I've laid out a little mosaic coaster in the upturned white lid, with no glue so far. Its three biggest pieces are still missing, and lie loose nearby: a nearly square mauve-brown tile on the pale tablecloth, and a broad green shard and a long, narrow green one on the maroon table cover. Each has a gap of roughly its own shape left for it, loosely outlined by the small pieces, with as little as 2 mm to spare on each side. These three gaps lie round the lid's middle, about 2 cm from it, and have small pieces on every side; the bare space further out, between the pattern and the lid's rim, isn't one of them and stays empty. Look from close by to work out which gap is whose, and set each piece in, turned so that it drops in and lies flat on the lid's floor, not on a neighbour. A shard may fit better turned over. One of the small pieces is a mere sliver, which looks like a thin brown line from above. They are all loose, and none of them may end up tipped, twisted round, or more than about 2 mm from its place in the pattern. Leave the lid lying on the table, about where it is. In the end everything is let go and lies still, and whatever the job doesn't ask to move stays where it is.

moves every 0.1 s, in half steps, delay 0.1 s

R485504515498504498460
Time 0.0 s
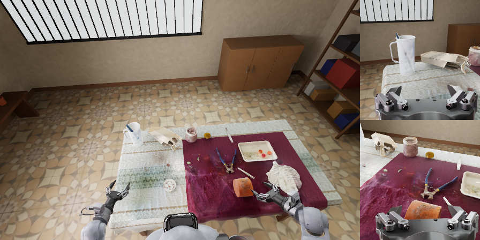C547 R604746347464558573589500545090e612718207 L406750361517530594598498483090e409755205

R471506527496506496460
R441508546497506494460e531474527
R430512561495512491466e552426539
R414524562489512491478
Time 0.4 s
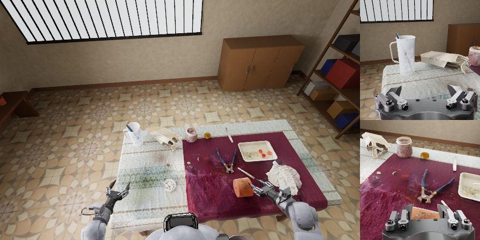C547 R598747355471560574592497538044e616715212 L406750361517530594598498483090e409755205

R412528562489510491488
R411528564489510493500
R413528564488512495500e566456645
R413528566488512497500
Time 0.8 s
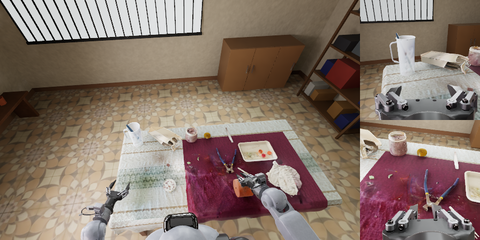C547 R580752371484568572596495526028e631700237 L406750361517530594598498483090e409755205

R415528568488512499500
R419530568486512499500
R423528571486514499500
R425530573484514500500
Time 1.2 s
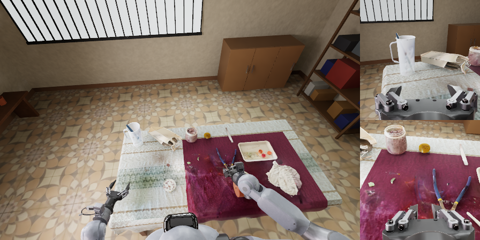C547 R563758385491575566599497516028e635696273 L406750361517530594598498483090e409755205

R425534573482514500500
R430538574482516500500
R431542572480516500500
R435548570478516500500
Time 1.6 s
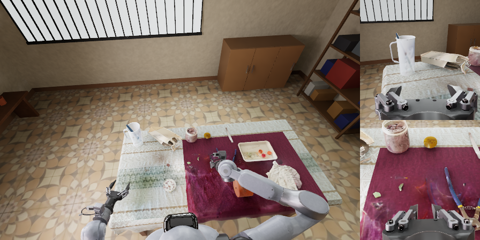C547 R548766399497583555600500506028e625694306 L406750361517530594598498483090e409755205

R435550570478516502500
R441560567478518502500
R445566565478518500500
R461570548478516500500
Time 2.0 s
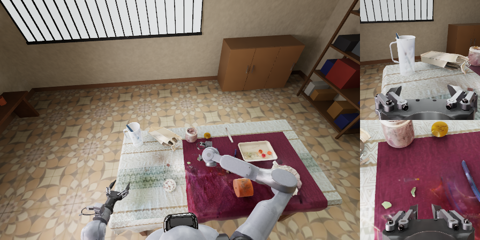C547 R534777411501591541600501495028e609695328 L406750361517530594598498483090e409755205

R476570536480514500500
R496558520486512499500
R499544508490508499500
R504522502496504500500
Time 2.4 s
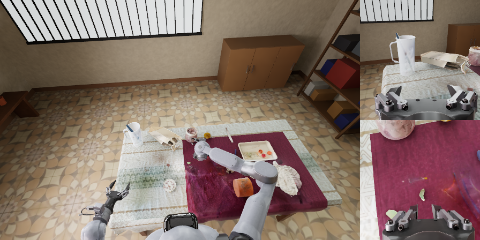C547 R530788416503595532599501488028e599698337 L406750361517530594598498483090e409755205

R502508500
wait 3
R500504502
R500506504
R499508506
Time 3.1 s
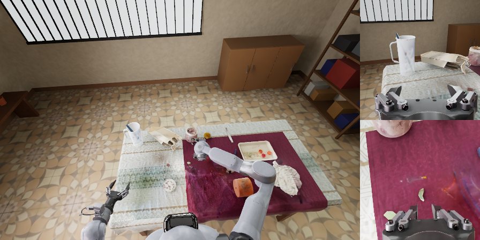C547 R530790416504595531599500486028e598699338 L406750361517530594598498483090e409755205

R499508508
R499508508
R499504506
R500504504
